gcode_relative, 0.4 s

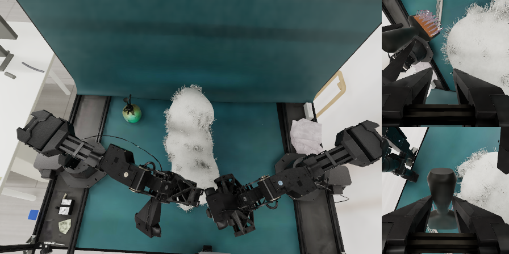R -189 -77 313, -18 46 -87, 93 37 1, 22. L -142 1 340, 4 -56 -83, 37 78 -51, 22. Camera -256 8 1010, 43 1 -90, 5 -100 2

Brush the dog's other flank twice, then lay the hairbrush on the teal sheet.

T1 G91 G1 X-0.3 Y0.1 Z0.3 A0.1 B-0.1 C0.1 S0.0
T2 G91 G1 X-32.2 Y-6.6 Z24.3 A5.4 B-19.4 C-17.7 S41.0
